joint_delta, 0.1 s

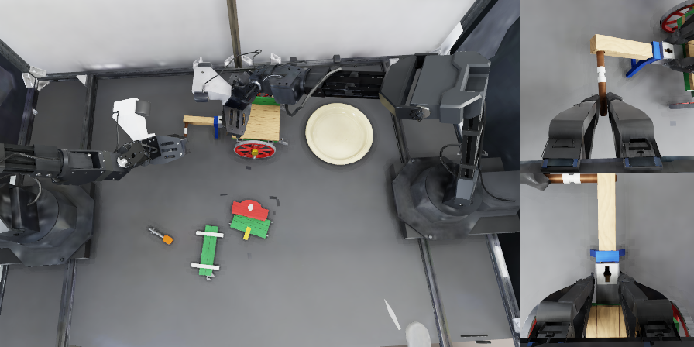R joints -27 29 -2 15 38 -31, 223 39 69, 5 45 -89, 99 -11 0, 22. L joints 13 -1 53 -92 -27 25, 172 147 73, 56 -42 -71, -13 -90 42, 7. Camera -162 -30 810, 31 -1 -95, -6 -100 -1

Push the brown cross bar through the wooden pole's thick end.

R500500500500500500478 L519505490503510515493
